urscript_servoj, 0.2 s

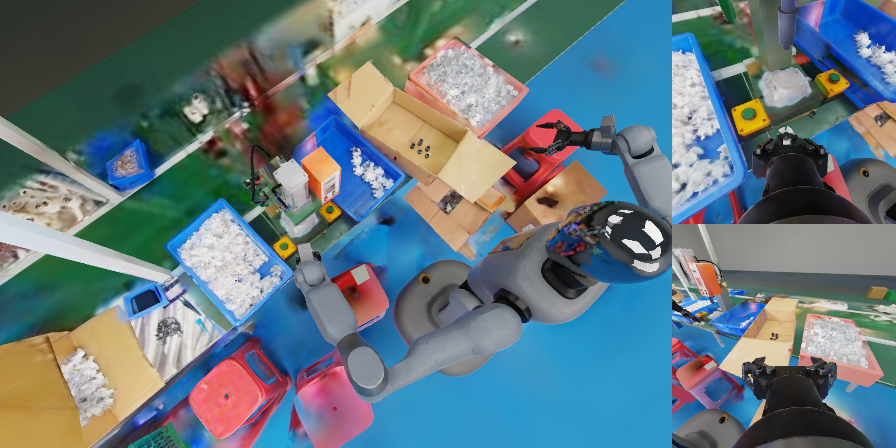R joints -128 52 109 122 50 -34 -51, 300 -457 257, 76 30 -57, 37 -93 -1, 103. L joints -37 -19 92 -83 -77 35 18, 545 425 34, 39 -20 -90, -45 -89 0, 18. Camera 261 526 1373, 22 -19 -96, -65 -76 0
servoj([-2.2262, 0.9036, 1.8952, 2.1229, 0.8795, -0.6006, -0.8977]) # right
rq_move(0) # right
servoj([-0.6385, -0.3292, 1.6044, -1.4460, -1.3509, 0.6177, 0.3148]) # left
rq_move(211) # left

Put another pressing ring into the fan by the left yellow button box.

servoj([-0.6604, -0.3559, 1.6592, -1.4275, -1.3874, 0.5867, 0.3033]) # left
rq_move(255) # left
